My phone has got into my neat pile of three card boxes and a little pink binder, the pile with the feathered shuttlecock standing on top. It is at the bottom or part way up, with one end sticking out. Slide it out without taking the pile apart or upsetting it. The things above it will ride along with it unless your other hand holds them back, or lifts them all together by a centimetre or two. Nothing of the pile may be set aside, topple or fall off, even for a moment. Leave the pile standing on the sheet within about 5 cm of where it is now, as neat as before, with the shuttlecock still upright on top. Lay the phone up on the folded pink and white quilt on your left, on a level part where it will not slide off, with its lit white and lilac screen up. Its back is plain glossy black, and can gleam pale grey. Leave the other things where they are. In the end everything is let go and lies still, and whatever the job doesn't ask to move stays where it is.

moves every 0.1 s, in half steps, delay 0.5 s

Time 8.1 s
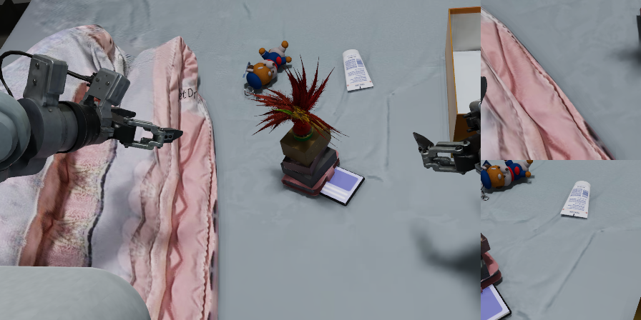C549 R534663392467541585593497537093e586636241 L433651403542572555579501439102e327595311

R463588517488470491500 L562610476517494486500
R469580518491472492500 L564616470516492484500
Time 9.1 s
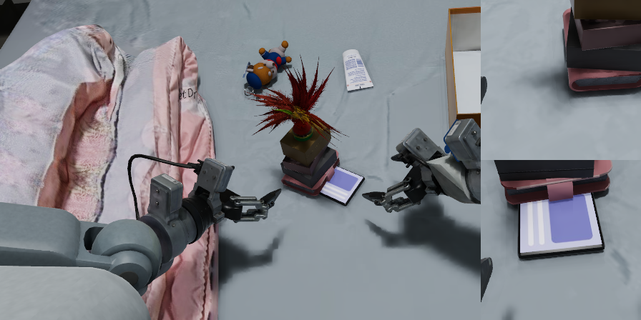C549 R512700398437558551563499578091e581607284 L465691399553543573581501441102e352605342

L500508500e493518500
hold
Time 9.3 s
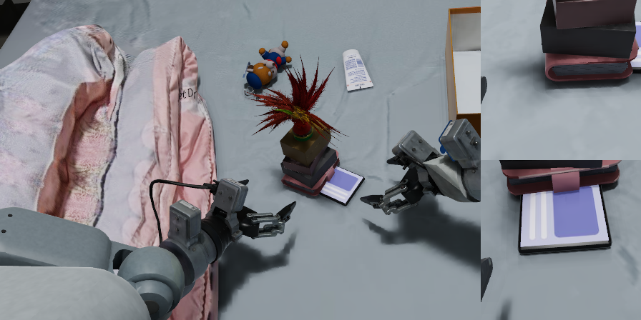C549 R511702398437560549561499579091e580607287 L469697397553539575582500442102e358611348

hold
hold
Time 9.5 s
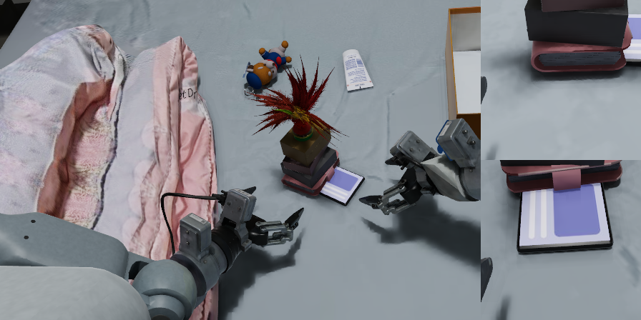C549 R511702399437560549561499579091e580607288 L471700397553537576582500443102e361614350

hold
hold
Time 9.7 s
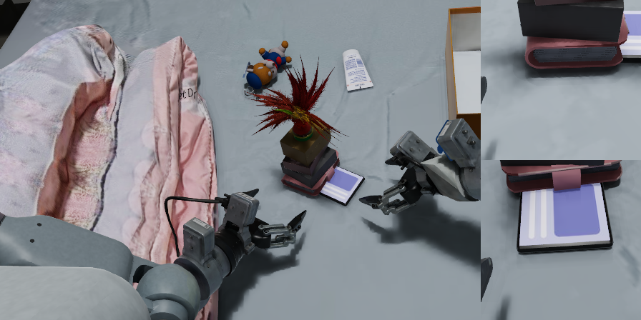C549 R511702399437560549561499579091e580607288 L471701396553537576582500443102e361616351

hold
R497504502 L505504509
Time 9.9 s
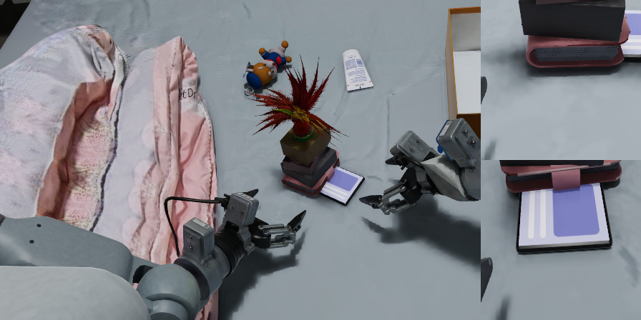C549 R511702399437560549561499580091e579607288 L471701397553537576582500443102e361616351

R491508505 L511510515500498500500
R481518511 L525520527501496497500
R474526515 L534528538
R469532514 L534528547502496499500e531544517
R470532515 L535522552e527542514
R471528514 L534518550
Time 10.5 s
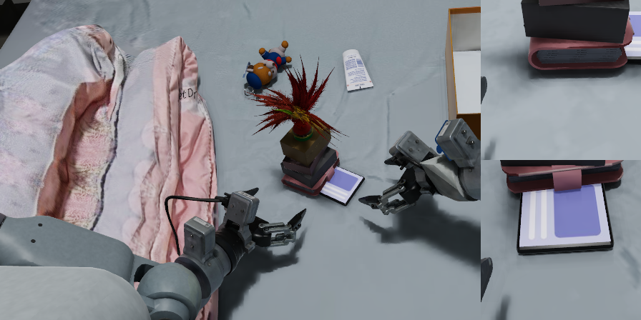C549 R510703399437560549560499580091e579607289 L471702398552537577582500443102e363618352

R477524513 L531512549
R484518512 L524506542
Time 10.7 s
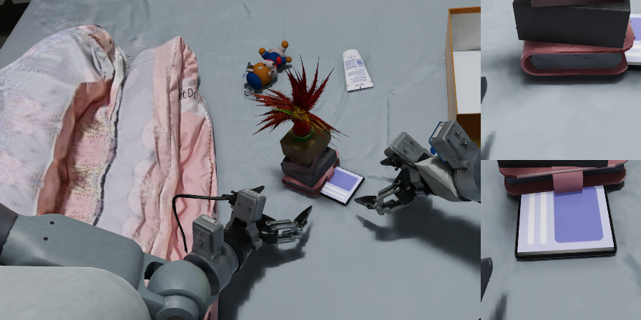C549 R507705401437560549560498580091e578608292 L475705401552536577583500444102e366620353

R489512509 L521504536
R494506506 L514504524
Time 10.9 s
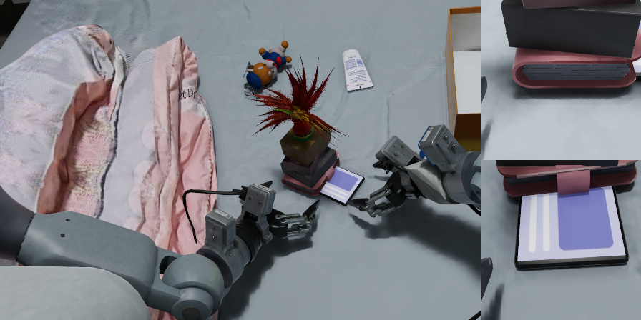C549 R504709402437560549560499580091e576609296 L479707406551536578584500445102e369624355

R496504505 L509502516
R499502505500500500464 L506502506500500500460
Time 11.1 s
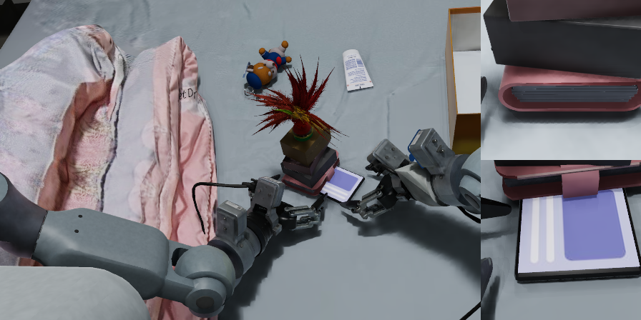C549 R501711403437560549560499580091e575609299 L482709411551536578584500445102e371626356

R499500503500498500464 L504500500500500500460
R501500502500500500474 L503502498500500500471
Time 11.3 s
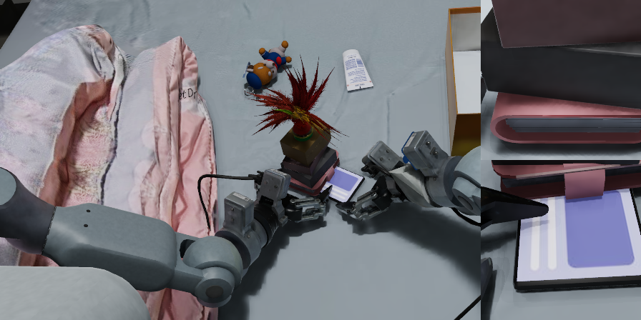C549 R500712404437560549560499580091e574610301 L484709415551536578584500445102e373627356

R500500500500500500484 L503502498500500500489
R500500500500500500484 L503502498499500498489
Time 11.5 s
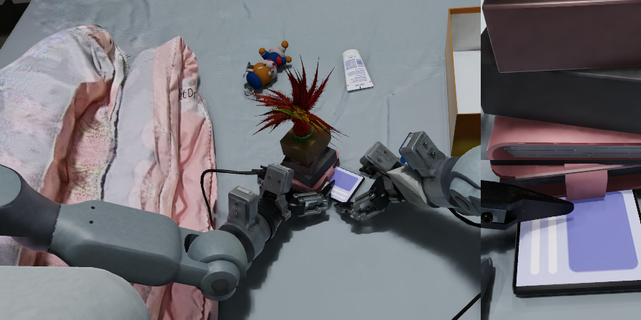C549 R499713404437560549560499580091e574610301 L485709417551535578584500446102e374627357

R500500500500500500484 L502502496497500499489
hold
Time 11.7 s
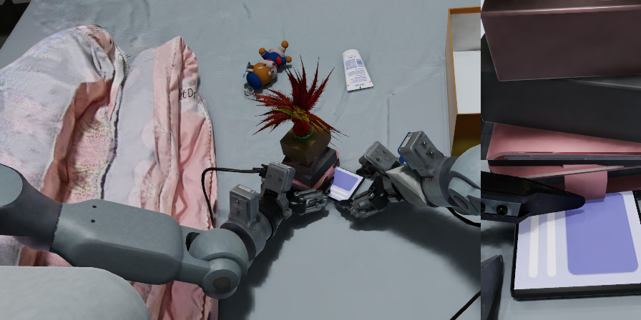C549 R499713405436560549560499580072e574610302 L485709417551535579584500446074e374627357

hold
hold
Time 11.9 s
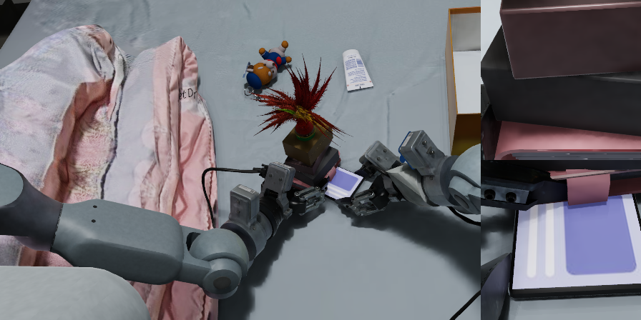C549 R499713405436560549560499580072e574610302 L485709417551535579584500446074e374628357

hold
L501500497
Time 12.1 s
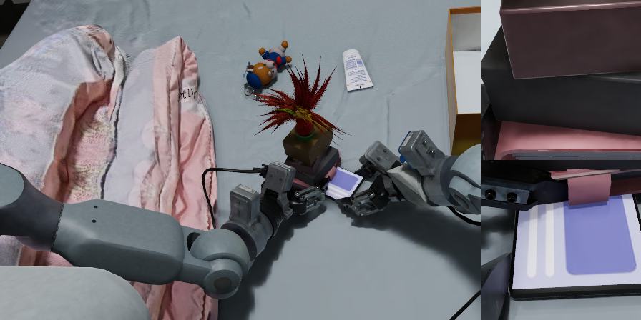C549 R499713405436560549560499580072e574610302 L485709417551535579584500446074e375628357

L499498498
L500494500
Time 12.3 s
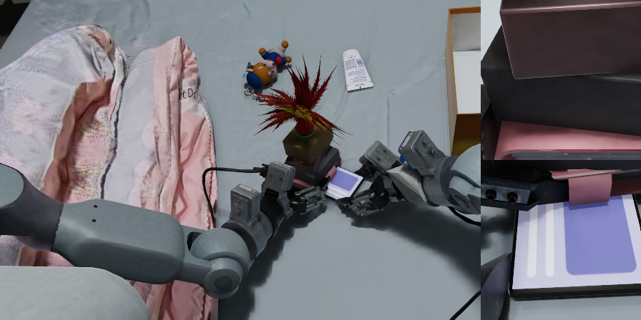C549 R499713405436560549560499580072e574610302 L485709417551536579584500446074e374627357

L498490501
L499488503
L500488504
L501488506
L500488507
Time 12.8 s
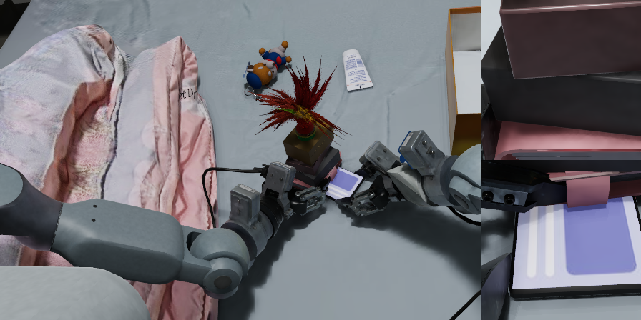C549 R499713405436560549560499580072e574610302 L485709416551536578584499446074e374627357

L500488507
L499492505
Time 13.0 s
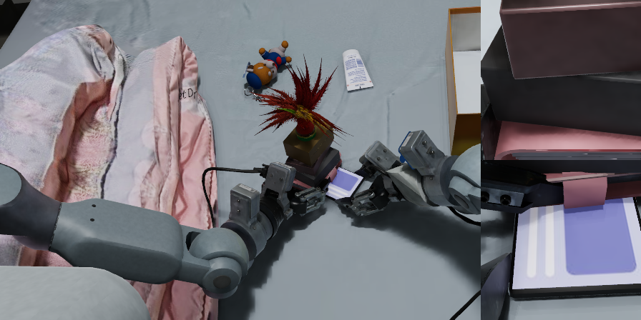C549 R499713405436560549560499580072e574610302 L485709416551537578584499446074e374627357

L500494504
L499496503
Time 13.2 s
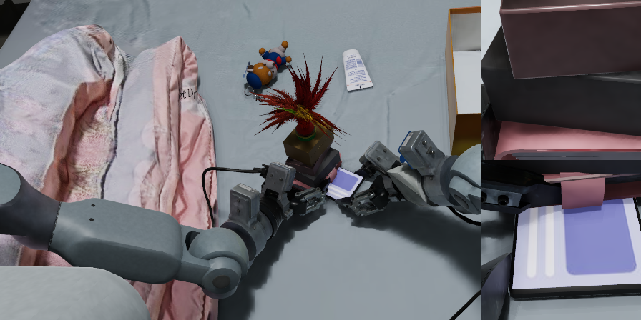C549 R499713405436560549560499580072e574610302 L485709416551537578584499446074e374627357

L499496503
hold
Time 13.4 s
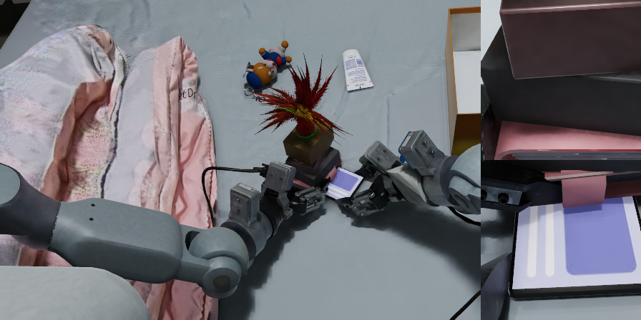C549 R499713405436560549560499580072e574610302 L485708416551537578584499446074e374626357

hold
hold
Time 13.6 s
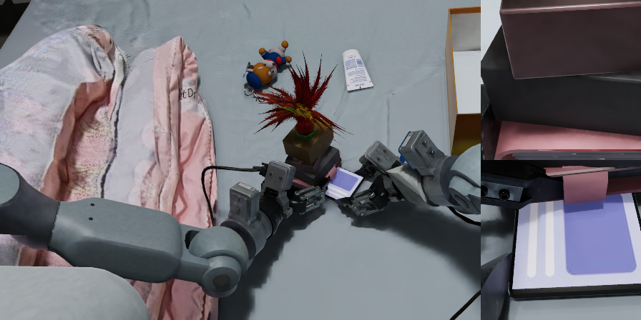C549 R499713405436560549560499580072e574610302 L485708416551537578584499446074e374626357

hold
hold
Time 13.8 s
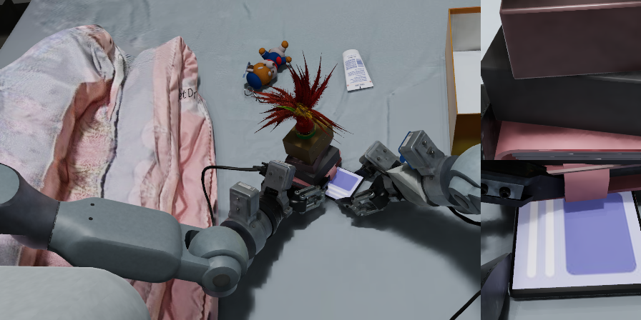C549 R499713405436560549560499580072e574610302 L485708416551536578584499446074e374626357

R502498499
R511498491 L500498500
R519498485
R534498476 L500498500
R542496469
R549498465
R550498462
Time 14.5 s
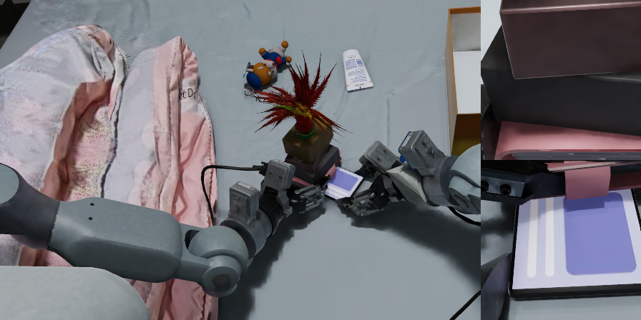C549 R500713404436560548559498580072e574610301 L485708417551536578584499446074e374626357

R551496461
R551496461 L502502499
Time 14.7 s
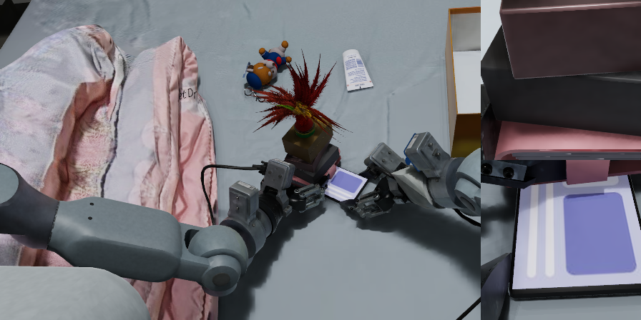C549 R503713402436560548559498580072e576610298 L485707417551536578584499446074e374626357

R544486461 L502506499
R540476461 L502510499
